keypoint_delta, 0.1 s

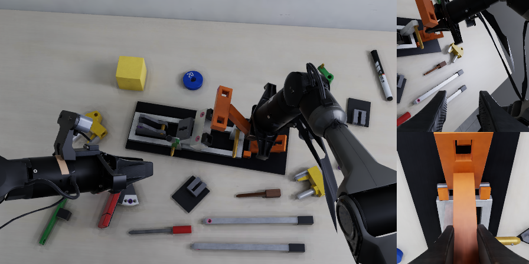R 118 864 385, -31 95 6, -17 0 -98, 20. L -95 654 230, 83 49 26, 55 -72 -43, 31. Camera 951, 0 91 41, 100 0 0

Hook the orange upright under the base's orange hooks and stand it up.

R500500500497500480503500520 L500500500503497498497503502
